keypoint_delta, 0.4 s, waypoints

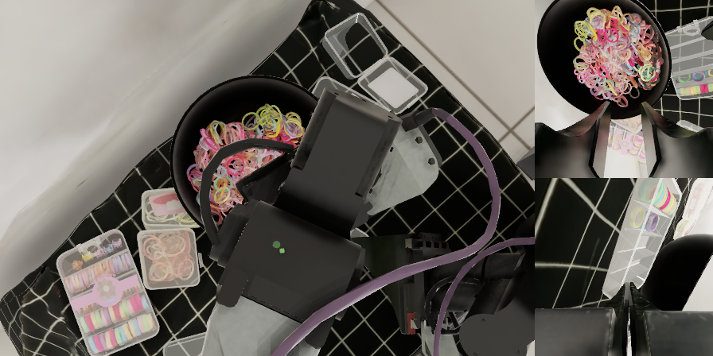R 97 777 51, -81 58 1, -58 -81 -3, 0. L 9 659 94, 9 92 38, 53 28 -80, 31. Camera 792, -1 99 17, 100 1 0

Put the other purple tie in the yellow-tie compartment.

R501503499502503498502504498 L448522570457510427497524455
